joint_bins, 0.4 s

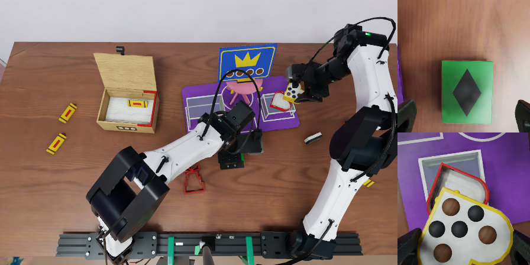R joints -12 136 126 -80 -22 -101, 465 -292 124, 9 35 -93, 100 -4 8, 69. L joints -47 113 79 -39 14 40, 269 -85 74, 1 -36 -93, -100 -3 0, 79. Camera 67 36 793, 35 -1 -94, 0 -100 1

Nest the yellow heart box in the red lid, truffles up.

134 127 123 132 130 130 75 128 128 128 128 128 128 214
